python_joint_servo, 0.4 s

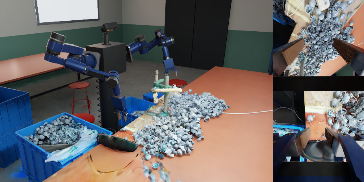R joints -12 8 -110 111 59 -57, 355 -339 140, -1 25 -97, 100 1 0, 37. L joints -8 -10 -133 89 -72 3, 356 407 227, 32 2 -95, 76 59 27, 69. Camera 1238 -1480 860, -53 78 -34, 83 56 0
right.servo_j([-0.209, 0.148, -1.924, 1.939, 1.036, -0.986])
right.gripper.move(0.037)
left.servo_j([-0.134, -0.174, -2.313, 1.558, -1.257, 0.059])
left.gripper.move(0.069)

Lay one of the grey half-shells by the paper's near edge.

right.gripper.move(0.038)
left.servo_j([-0.037, 0.067, -2.223, 1.574, -1.179, -0.559])
left.gripper.move(0.061)
